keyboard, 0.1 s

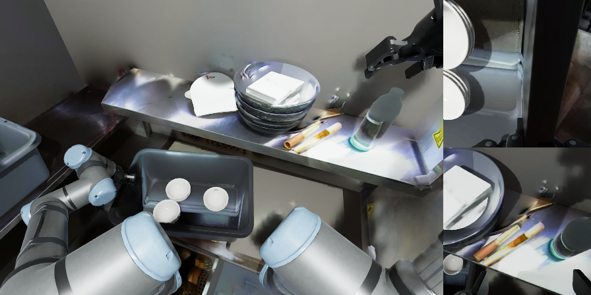R 366 241 458, 1 87 50, 100 -1 0, 87. L -376 801 551, 17 93 33, -99 16 5, 10. Camera 974, 1 72 69, 100 -2 0

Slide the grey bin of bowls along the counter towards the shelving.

L> a6 x10
